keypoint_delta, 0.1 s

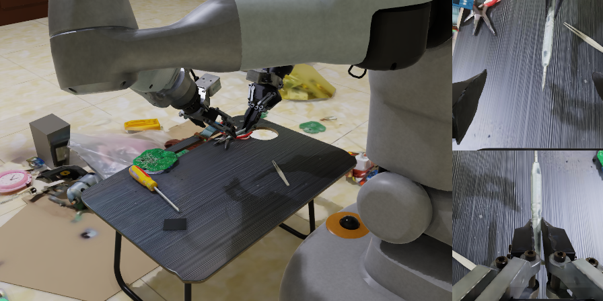R 49 548 1061, -47 74 -48, -71 0 70, 8. L -14 529 1006, 40 76 51, 79 -2 -61, 91. Camera 658, 0 50 87, 100 0 0

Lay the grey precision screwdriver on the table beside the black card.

R500500500495500506506500495 L514517516507500485514496507
